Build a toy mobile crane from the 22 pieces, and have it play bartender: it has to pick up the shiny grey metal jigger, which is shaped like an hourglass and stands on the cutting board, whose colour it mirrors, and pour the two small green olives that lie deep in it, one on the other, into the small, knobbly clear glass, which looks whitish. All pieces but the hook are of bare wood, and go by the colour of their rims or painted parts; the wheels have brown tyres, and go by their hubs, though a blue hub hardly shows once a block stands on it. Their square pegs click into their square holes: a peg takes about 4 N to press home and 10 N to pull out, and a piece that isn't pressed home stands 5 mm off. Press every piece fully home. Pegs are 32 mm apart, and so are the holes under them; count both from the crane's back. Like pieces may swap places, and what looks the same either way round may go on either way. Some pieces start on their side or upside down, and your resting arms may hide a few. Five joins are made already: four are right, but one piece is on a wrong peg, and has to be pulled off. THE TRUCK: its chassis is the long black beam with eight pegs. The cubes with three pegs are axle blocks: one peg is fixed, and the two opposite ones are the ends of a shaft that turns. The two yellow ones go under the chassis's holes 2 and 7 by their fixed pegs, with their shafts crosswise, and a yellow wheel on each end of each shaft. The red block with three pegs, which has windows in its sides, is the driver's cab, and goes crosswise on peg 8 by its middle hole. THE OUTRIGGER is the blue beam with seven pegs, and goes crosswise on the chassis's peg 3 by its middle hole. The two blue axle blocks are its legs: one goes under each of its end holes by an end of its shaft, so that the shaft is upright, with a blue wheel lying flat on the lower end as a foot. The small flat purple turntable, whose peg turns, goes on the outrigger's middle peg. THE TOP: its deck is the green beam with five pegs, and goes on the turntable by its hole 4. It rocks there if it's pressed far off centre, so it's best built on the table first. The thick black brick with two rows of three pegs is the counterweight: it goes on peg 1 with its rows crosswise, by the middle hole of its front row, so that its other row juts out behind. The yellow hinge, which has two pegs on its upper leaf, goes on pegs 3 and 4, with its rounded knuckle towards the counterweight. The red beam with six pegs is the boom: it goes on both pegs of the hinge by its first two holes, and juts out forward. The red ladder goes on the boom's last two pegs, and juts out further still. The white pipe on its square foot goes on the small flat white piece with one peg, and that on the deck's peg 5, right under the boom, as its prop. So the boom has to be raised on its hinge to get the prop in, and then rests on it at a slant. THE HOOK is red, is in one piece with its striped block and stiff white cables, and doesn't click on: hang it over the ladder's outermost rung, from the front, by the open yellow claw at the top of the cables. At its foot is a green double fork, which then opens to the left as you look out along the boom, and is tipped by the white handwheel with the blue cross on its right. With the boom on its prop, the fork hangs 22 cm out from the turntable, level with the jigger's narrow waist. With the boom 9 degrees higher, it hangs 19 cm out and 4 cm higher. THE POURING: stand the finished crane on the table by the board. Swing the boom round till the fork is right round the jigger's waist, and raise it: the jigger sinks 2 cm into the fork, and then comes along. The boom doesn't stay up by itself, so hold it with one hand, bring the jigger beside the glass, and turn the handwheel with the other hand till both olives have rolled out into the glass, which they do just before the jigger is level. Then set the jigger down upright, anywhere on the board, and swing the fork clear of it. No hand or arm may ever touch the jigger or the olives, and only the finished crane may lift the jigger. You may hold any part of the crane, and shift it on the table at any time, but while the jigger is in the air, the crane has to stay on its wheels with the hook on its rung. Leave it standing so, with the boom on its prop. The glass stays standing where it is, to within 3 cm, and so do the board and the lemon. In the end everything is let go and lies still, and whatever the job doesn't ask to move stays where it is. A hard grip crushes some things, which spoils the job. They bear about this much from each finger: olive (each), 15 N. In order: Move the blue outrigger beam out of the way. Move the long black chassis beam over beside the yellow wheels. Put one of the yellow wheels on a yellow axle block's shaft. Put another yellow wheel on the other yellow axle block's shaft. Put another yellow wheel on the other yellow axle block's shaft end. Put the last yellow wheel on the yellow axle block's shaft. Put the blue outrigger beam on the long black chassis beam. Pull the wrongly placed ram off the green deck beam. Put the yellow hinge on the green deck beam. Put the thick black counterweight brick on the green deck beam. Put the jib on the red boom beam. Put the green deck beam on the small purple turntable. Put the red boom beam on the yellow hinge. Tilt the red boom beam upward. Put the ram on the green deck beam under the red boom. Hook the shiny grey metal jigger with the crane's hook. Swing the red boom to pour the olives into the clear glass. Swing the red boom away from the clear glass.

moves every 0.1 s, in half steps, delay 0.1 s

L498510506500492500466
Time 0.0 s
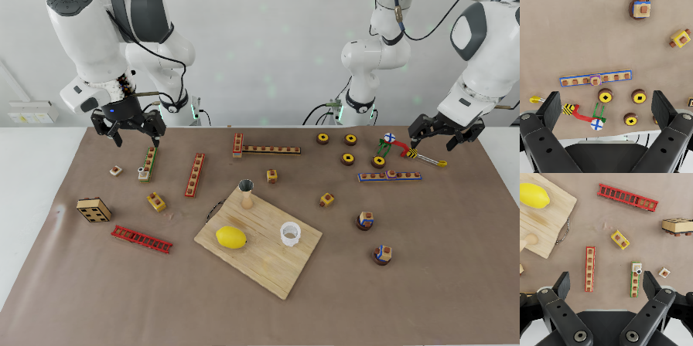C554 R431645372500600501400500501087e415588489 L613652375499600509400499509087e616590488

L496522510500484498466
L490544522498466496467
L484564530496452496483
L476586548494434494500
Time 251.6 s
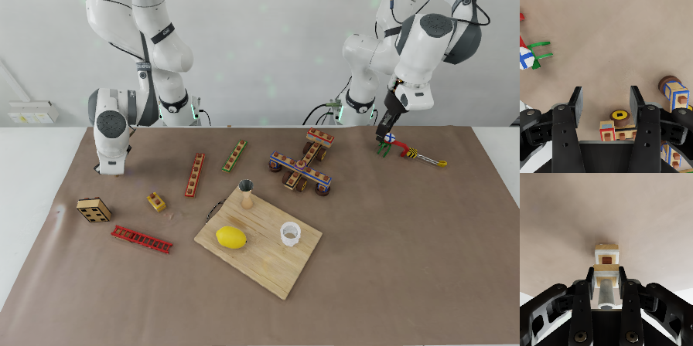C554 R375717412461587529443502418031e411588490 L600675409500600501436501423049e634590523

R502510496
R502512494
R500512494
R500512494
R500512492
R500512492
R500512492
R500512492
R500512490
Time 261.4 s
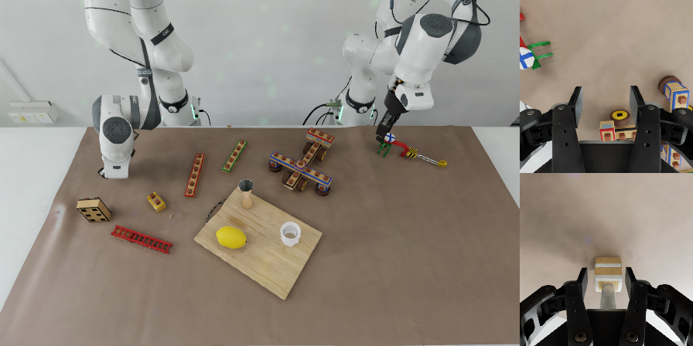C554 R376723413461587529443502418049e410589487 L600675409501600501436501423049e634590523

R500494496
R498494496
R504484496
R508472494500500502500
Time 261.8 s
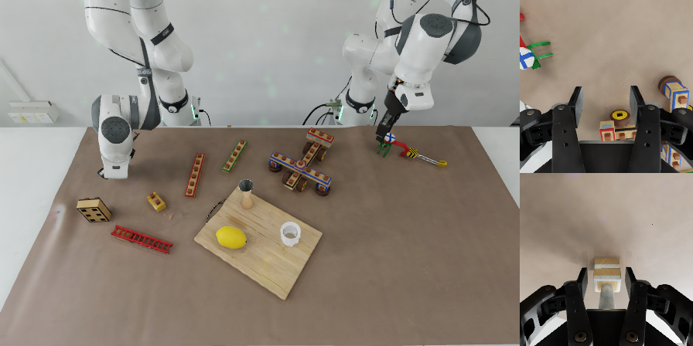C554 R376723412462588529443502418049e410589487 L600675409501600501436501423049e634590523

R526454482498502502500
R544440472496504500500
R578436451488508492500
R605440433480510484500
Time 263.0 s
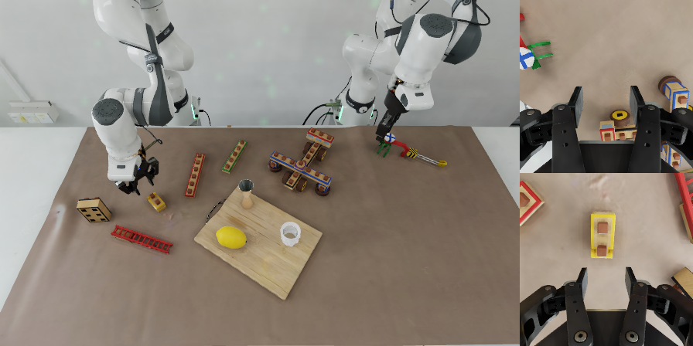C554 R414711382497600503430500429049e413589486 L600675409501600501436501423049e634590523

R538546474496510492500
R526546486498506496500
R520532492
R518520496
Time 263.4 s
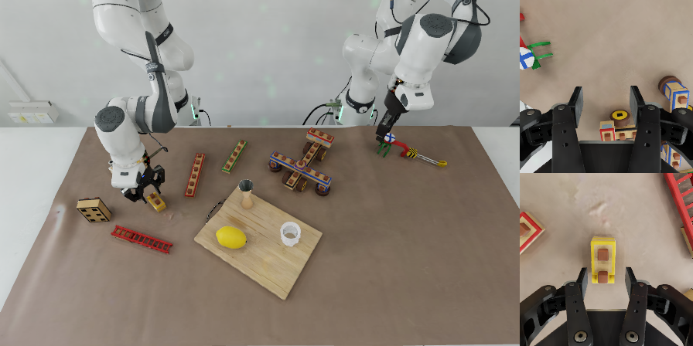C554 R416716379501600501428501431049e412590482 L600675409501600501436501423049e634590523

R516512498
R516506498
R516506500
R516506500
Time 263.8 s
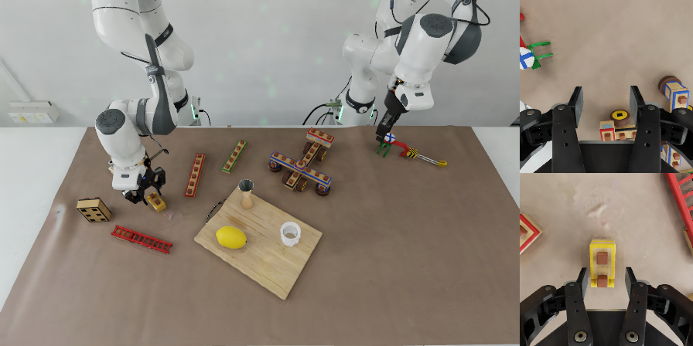C554 R417717378501600501428501431049e412591481 L600675409501600501436501423049e634590523

R514506500
R508506500
R502506500
R498504500
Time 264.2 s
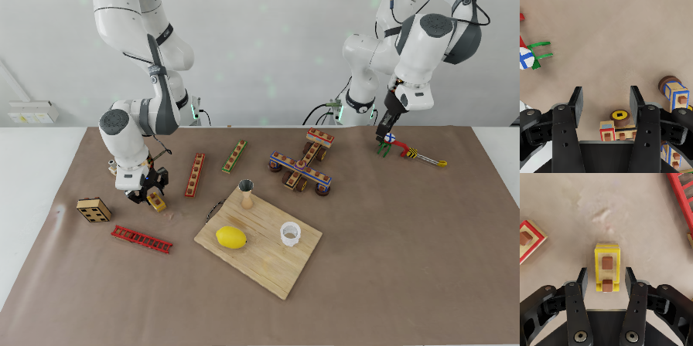C554 R419718378501600501427501432049e412591481 L600675409501600501436501423049e634590523

hold
hold
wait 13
R496510500
R496520500
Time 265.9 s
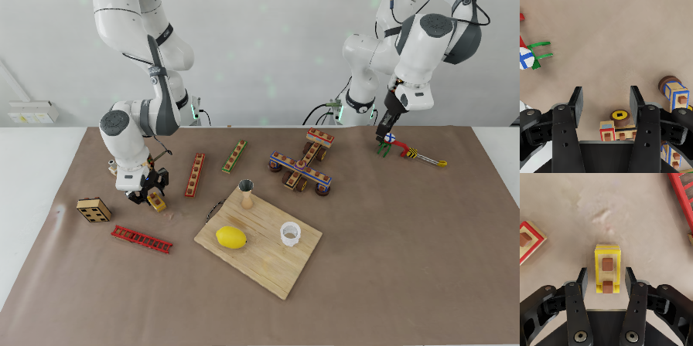C554 R419718378501600501427501432049e412591480 L600675409501600501436501423049e634590523

R496520500
R498528502
R498530502
R498530502
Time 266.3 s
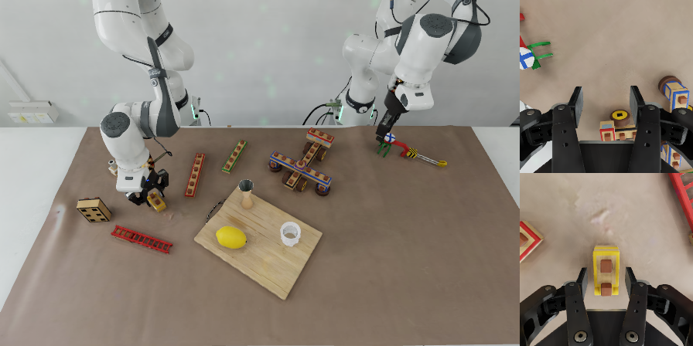C554 R418720378501600501427501431049e412592479 L600675409501600501436501423049e634590523

R498528504
R498528504
R498528506
R498526506
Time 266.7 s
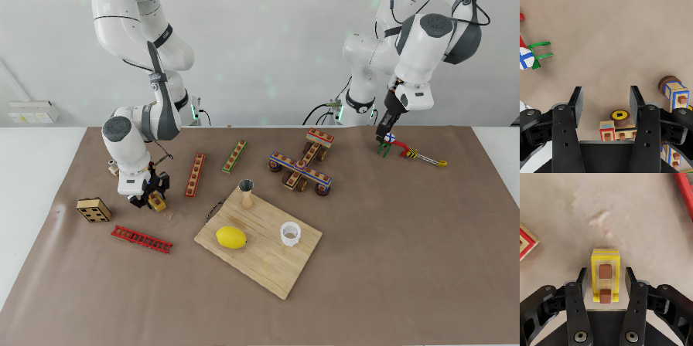C554 R418723378501600501427501431049e411592477 L600675409501600501436501423049e634590523

R498522506
R498516506
R498510506
R498508506
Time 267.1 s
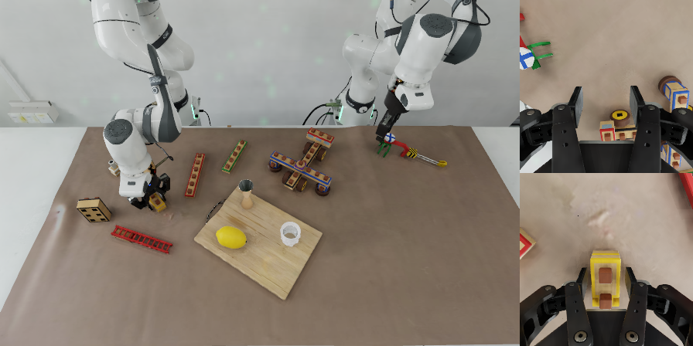C554 R418725378501600501427501431049e411593476 L600675409501600501436501423049e634590523

R498508506
R498508506
R498506504502500500460
R500502502502500500460
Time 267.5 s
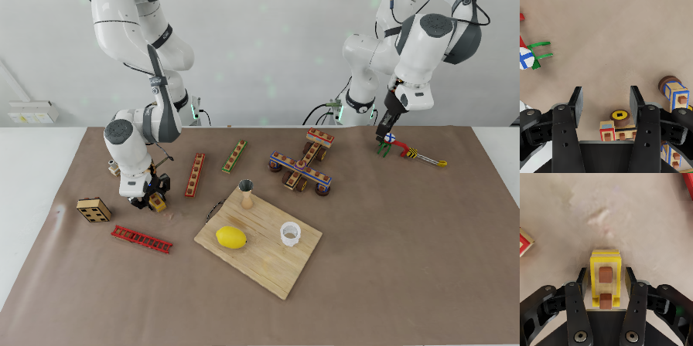C554 R418726378501600501427501432049e411593476 L600675409501600501436501423049e634590523

R502500500500500500460
R502500498500500500467
R502500498500500500468
R502500498500500500468
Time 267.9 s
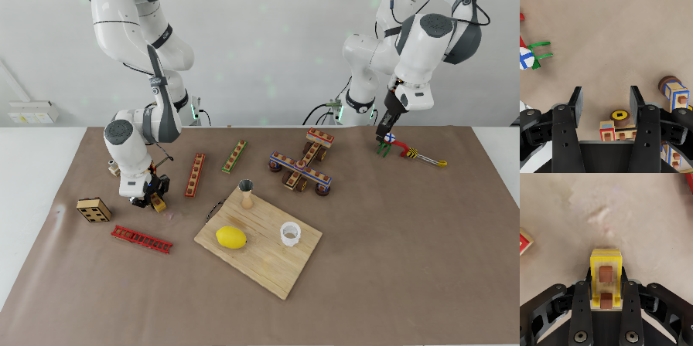C554 R418726378501600501427501432032e411593476 L600675409501600501436501423049e634590523

R502500498500500500468
hold
hold
hold
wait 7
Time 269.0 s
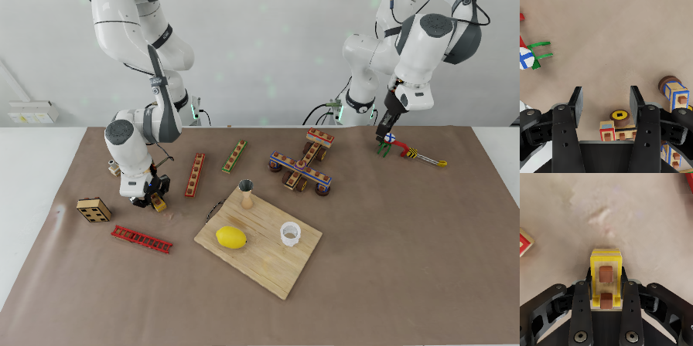C554 R418726378501600501427501432032e411593476 L600675409501600501436501423049e634590523

hold
R498484500
R498468500
R508434510500492500490
R518404522502482500490
R548384552502458500490
R575376579500436498490
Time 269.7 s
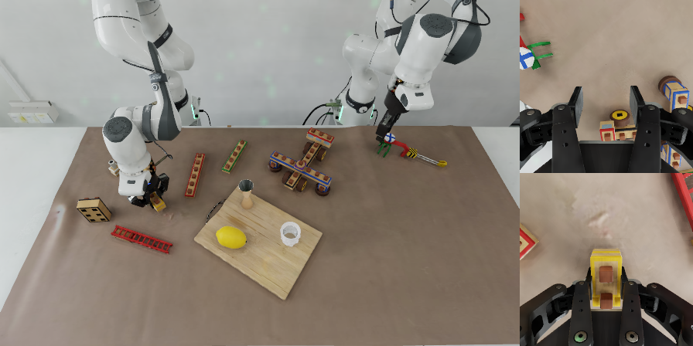C554 R420718377499600501432500427032e413591480 L600675409501600501436501423049e634590523

R601400605500420496490
R609428623500412496490
R609460631502408498490
R603478633502406498490
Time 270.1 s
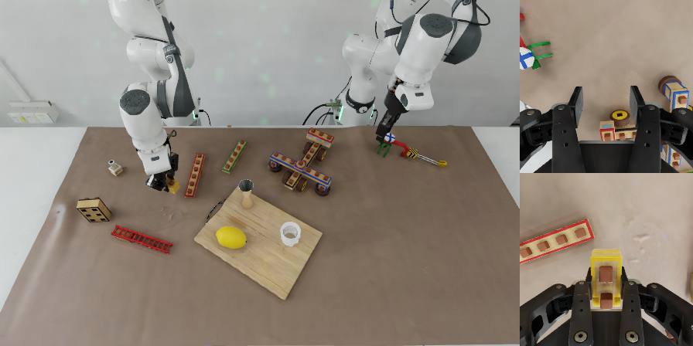C554 R436706388499600501470500405032e417588493 L600675409501600501436501423049e634590523

R601488629502406496490
R599490627502406496490
R597488623502406496490
R595488621500406496490
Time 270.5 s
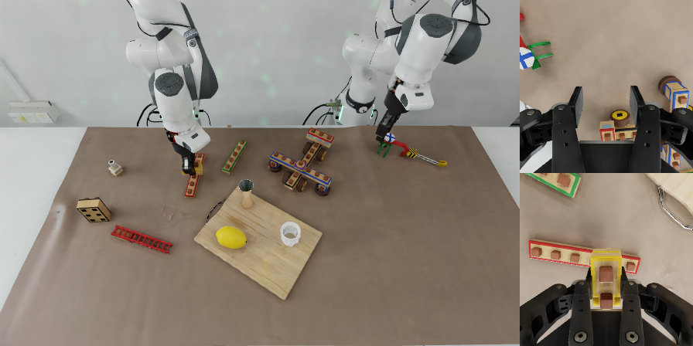C554 R453706403498600501519502402032e419587504 L600675409501600501436501423049e634590523

R595488621500406496490
R593490621500406496490
R589494615500410496490
R585498611500414496490
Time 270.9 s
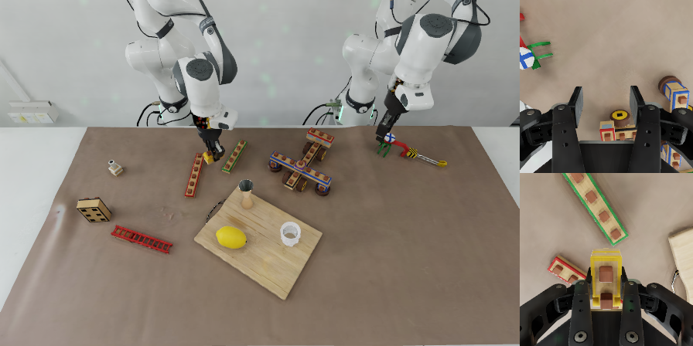C554 R470706418498600501563502423032e419586511 L600675409501600501436501423049e634590523

R573508599502422496490
R563518588500430496490
R543534568500446496490
R530550554500460494490
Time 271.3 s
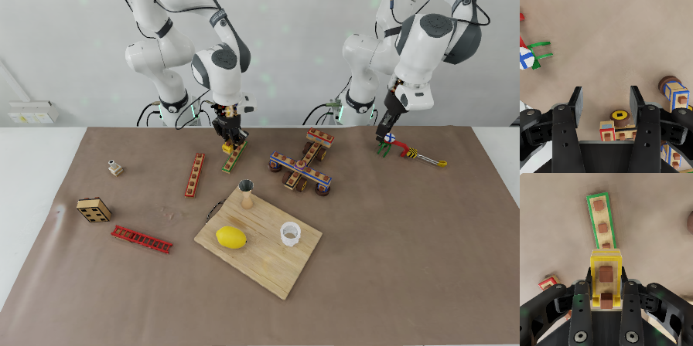C554 R482709430497600500587503451032e419586513 L600675409501600501436501423049e634590523

R512552536502476496490
R504550522504488496490
R500536514504494496490
R500522510504496496490
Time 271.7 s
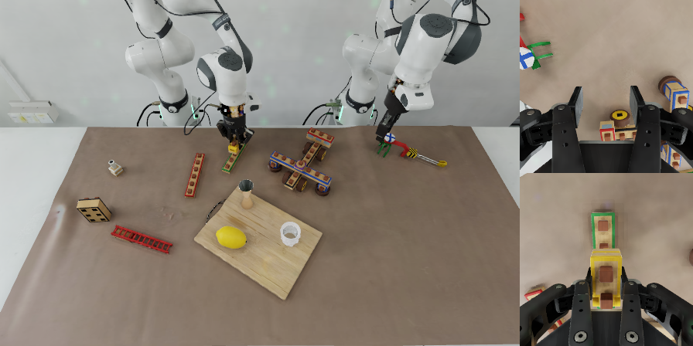C554 R484715433498600500591502459032e420586512 L600675409501600501436501423049e634590523

R498512510
R496504510
R496502510
R496502508
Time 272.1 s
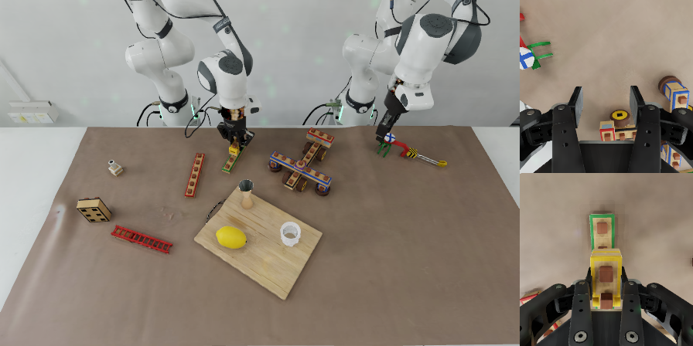C554 R484716433498600500591502460032e420586510 L600675409501600501436501423049e634590523

R496502508
R496500506
R494498504
R494496502
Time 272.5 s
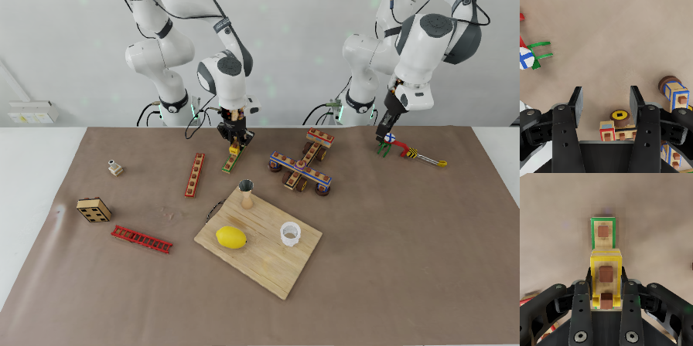C554 R484717434499600502592501461032e420586510 L600675409501600501436501423049e634590523

R496494500
R496494500
R498494502
R498494502
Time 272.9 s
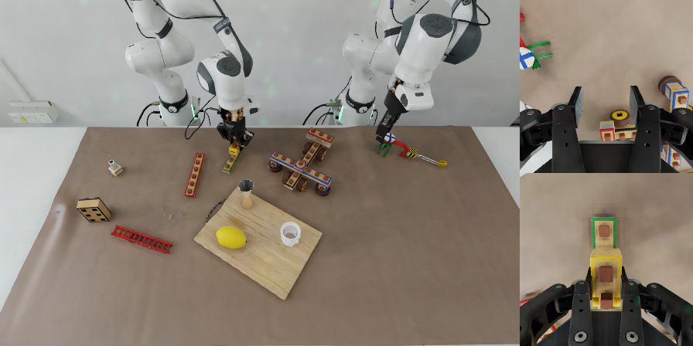C554 R484717434499600502592501460032e420586510 L600675409501600501436501423049e634590523

R498496502
R498498502
hold
hold
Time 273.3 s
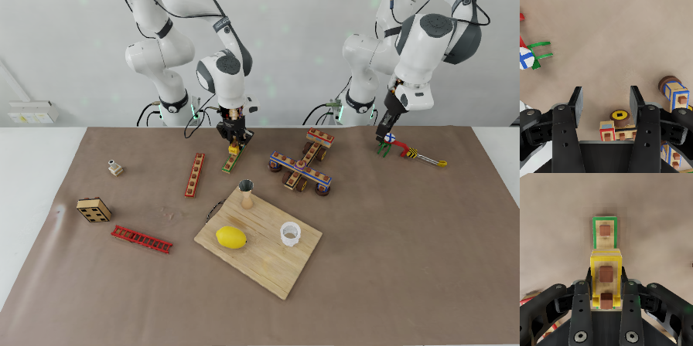C554 R484716434499600501592501460032e420586511 L600675409501600501436501423049e634590523

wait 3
R502504502
R502504502
R502506504
R502506504
R502506502
R504506502
R504506502
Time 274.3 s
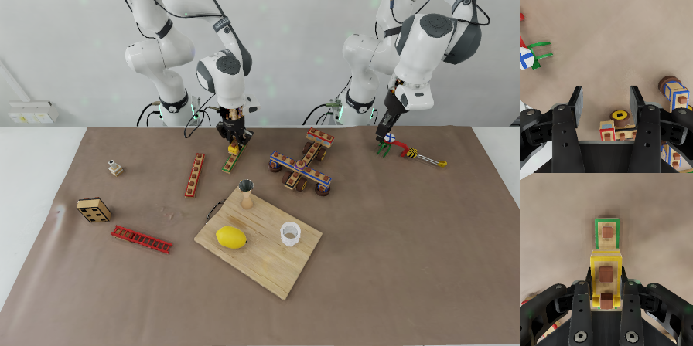C554 R483717435499600501592501461032e420586512 L600675409501600501436501423049e634590523

R504506500
R504508500
R506508500
R506508500
R506506500
R506506500
R506506498
R506506500
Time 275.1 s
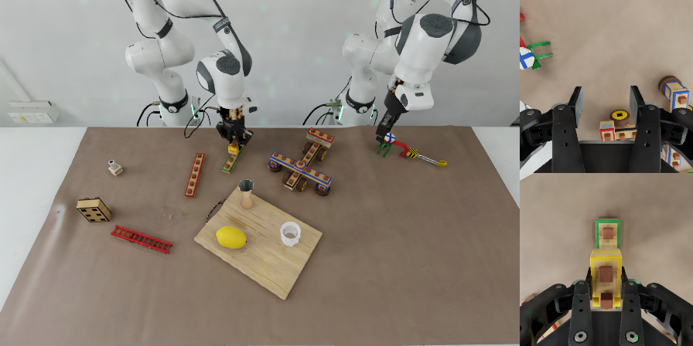C554 R483717435499600501592501461032e420586512 L600675409501600501436501423049e634590523

R506506500
R504506500
R504506500
R504506500
R504506500
R504506500
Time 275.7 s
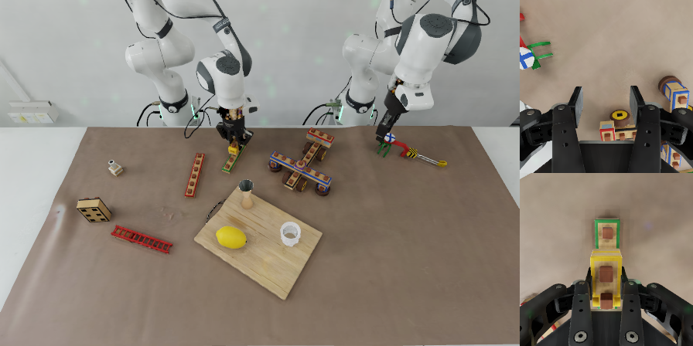C554 R483718435499600501592501460032e420586511 L600675409501600501436501423049e634590523

R504504500
R504502500
hold
hold
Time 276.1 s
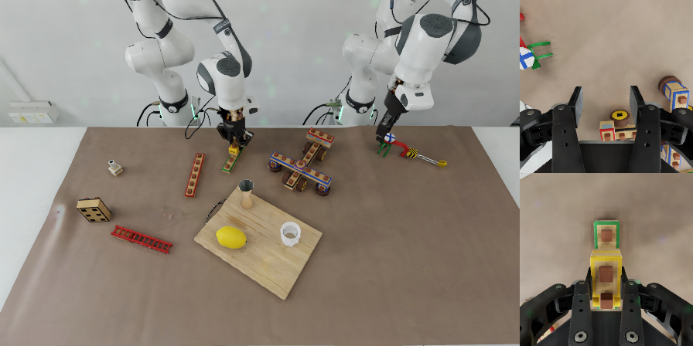C554 R484719435499600501592501460032e421586510 L600675409501600501436501423049e634590523

R502498498
R500498496
R500500496
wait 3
R498504498
R498504498
R498504498
R498504498
R498506498
R496508498
R496508500
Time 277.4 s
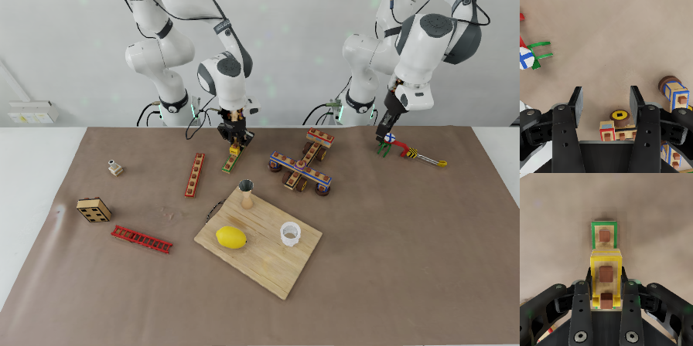C554 R485719435500600501592501460032e421586510 L600675409501600501436501423049e634590523

R496508500
R496508500
R496508500
R496508500
R496508500
R496508500
R496508500
R498498500
R500490500
R498484500
R494478502
R494478502
R494480504
R494482504
R494482504
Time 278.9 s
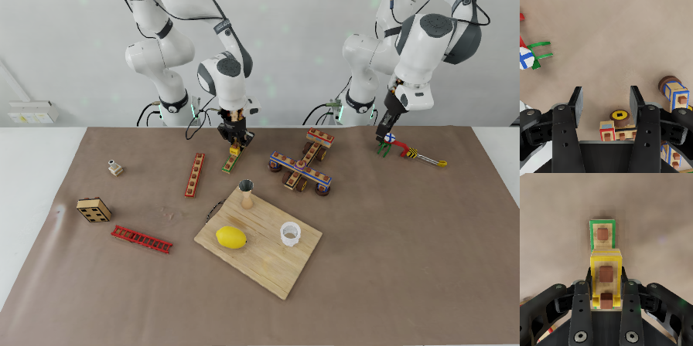C554 R485719434500600501592500460032e421586510 L600675409501600501436501423049e634590523

R494482506
R494482506
R496482504
R494484504
R494488502
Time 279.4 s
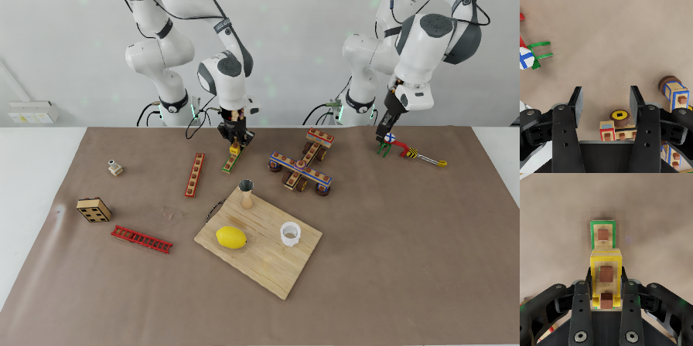C554 R485717435499600502592501460032e421586510 L600675409501600501436501423049e634590523

R494492502
R494496502
R494500504
R494504504
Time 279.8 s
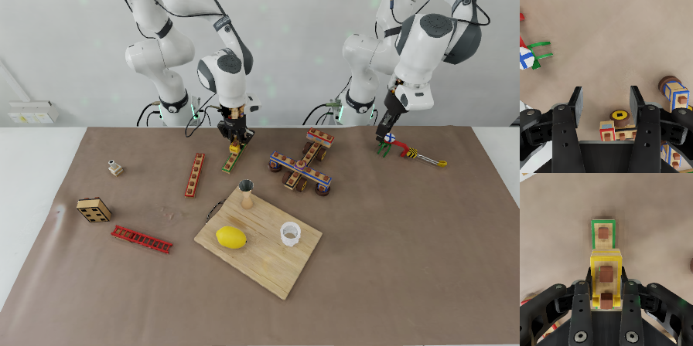C554 R485716435499600501592501460032e420586512 L600675409501600501436501423049e634590523

R496506504
R498504502
hold
hold
